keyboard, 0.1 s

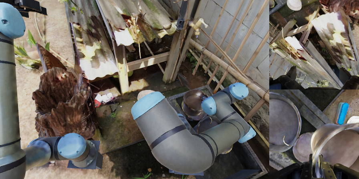R 448 861 446, -3 96 27, -87 -16 47, 13. L -373 314 557, 32 68 66, -95 24 21, 88. Camera 1269, -1 83 55, 100 1 0

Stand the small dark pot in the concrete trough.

R> d4 s1 x13
